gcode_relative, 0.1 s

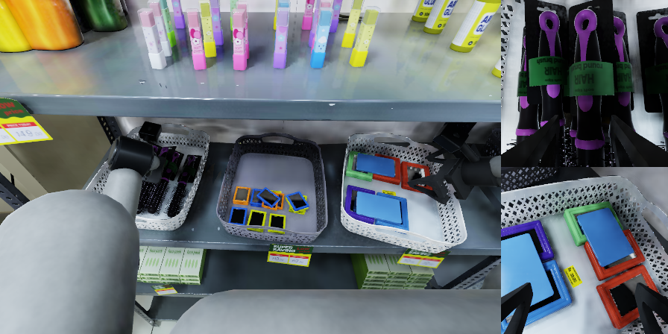R 457 -338 129, 64 38 -67, 68 -69 26, 86. L 532 334 54, 58 10 -81, -11 -97 -20, 43. Base. Camera 64 62 547, 70 0 -72, 0 -100 0

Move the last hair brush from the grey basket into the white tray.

T1 G91 G1 X0.0 Y0.0 Z0.0 A0.0 B0.0 C0.0 S87.5
T2 G91 G1 X-0.1 Y0.4 Z1.4 A0.0 B0.1 C0.2 S44.4
